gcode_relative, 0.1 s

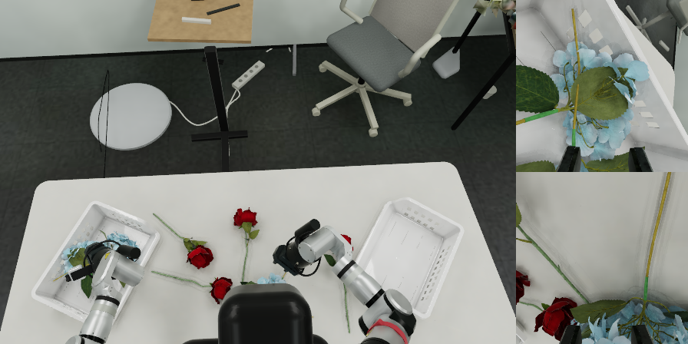R 346 -106 122, -4 42 -91, -55 -77 -33, 36. L 397 541 141, 33 66 -67, 74 26 62, 35. Camera 44 -10 1417, 46 -2 -89, -4 -100 0

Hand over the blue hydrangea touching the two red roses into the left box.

T1 G91 G1 X-0.3 Y-2.4 Z-4.4 A-0.5 B-0.6 C-0.5 S35.5
T2 G91 G1 X0.0 Y0.0 Z0.0 A0.0 B0.0 C0.0 S36.1
